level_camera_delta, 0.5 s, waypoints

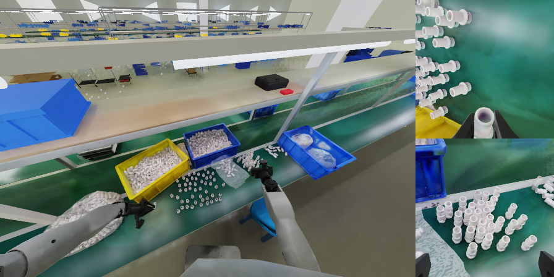R 378 752 438, 10 44 89, 99 -17 -3, 89. L -360 880 201, 63 74 23, -62 66 -44, 16. Base. Camera 981, 0 72 69, 100 -1 0

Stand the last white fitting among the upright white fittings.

R500500500500500500500 L538495507481472474484 B500500500
